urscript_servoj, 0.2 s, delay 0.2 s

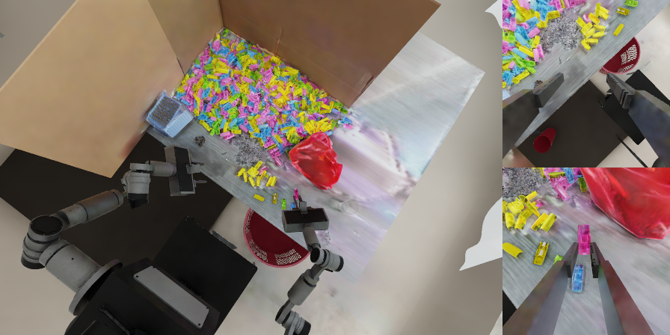R joints 130 -88 -93 -76 27 84 -31, 546 -168 55, 48 42 -77, 63 -78 -3, 17. L joints -121 -94 129 -129 -23 128 -14, 405 189 179, 29 -29 -91, -71 -71 0, 60. Camera 391 -46 1232, 13 9 -99, 57 -82 0
servoj([2.2692, -1.5385, -1.6198, -1.3281, 0.4689, 1.4614, -0.5471]) # right
rq_move(209) # right
servoj([-2.1164, -1.6433, 2.2582, -2.2445, -0.4097, 2.2402, -0.2486]) # left
rq_move(89) # left

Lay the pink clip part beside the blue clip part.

servoj([2.0538, -1.4690, -1.4607, -1.5818, 0.5072, 1.5639, -0.6566]) # right
rq_move(250) # right
rq_move(88) # left
